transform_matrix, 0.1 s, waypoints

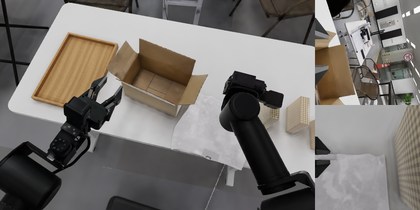R 555 -144 23, 20 0 -98, -98 2 -20, 9. L 396 221 243, 97 -18 -16, -21 -95 -22, 43. Camera 142 15 789, 39 11 -91, 28 -96 0
right matrix: -0.020 -0.980 0.200 0.555 -1.000 0.020 -0.001 -0.144 -0.003 -0.199 -0.980 0.023; gripper: 0.009
left matrix: 0.113 -0.210 0.971 0.396 -0.249 -0.952 -0.177 0.221 0.962 -0.221 -0.160 0.243; gripper: 0.043

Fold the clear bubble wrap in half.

right matrix: -0.027 -0.947 0.319 0.559 -1.000 0.024 -0.015 -0.145 0.007 -0.320 -0.948 0.049; gripper: 0.000
left matrix: 0.141 -0.332 0.933 0.387 -0.343 -0.900 -0.268 0.211 0.929 -0.282 -0.241 0.245; gripper: 0.042
